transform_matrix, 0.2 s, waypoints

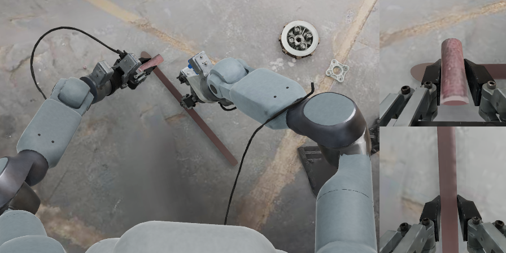R 468 45 15, 1 36 -93, 66 -70 -27, 20. L 573 149 36, 54 -58 -60, -74 -68 0, 26. Camera 104 8 1442, 20 1 -98, 6 -100 0
right matrix: 0.753 0.658 0.011 0.468 0.609 -0.704 0.364 0.045 0.248 -0.268 -0.931 0.015; gripper: 0.020
left matrix: 0.409 -0.735 0.541 0.573 -0.446 -0.678 -0.585 0.149 0.796 -0.002 -0.605 0.036; gripper: 0.026

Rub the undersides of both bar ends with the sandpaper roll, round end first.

right matrix: 0.753 0.658 0.013 0.468 0.611 -0.707 0.358 0.043 0.244 -0.261 -0.934 0.014; gripper: 0.000
left matrix: 0.418 -0.736 0.533 0.564 -0.450 -0.677 -0.582 0.145 0.789 0.004 -0.614 0.031; gripper: 0.000
